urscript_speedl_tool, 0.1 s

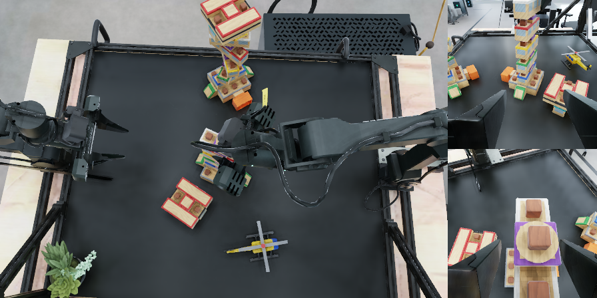R -2 716 217, -63 71 31, 43 0 90, 57. L -235 758 235, 94 33 -6, -6 -1 -100, 56. Camera 959, 0 96 28, 100 0 0

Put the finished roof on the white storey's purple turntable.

speedl(in_tool([-0.003, 0.002, -0.065, 0.00, 0.00, 0.00]), a=5) # right
rq_move(71) # right
speedl(in_tool([0.000, 0.000, 0.000, 0.00, 0.00, 0.00]), a=5) # left
rq_move(72) # left
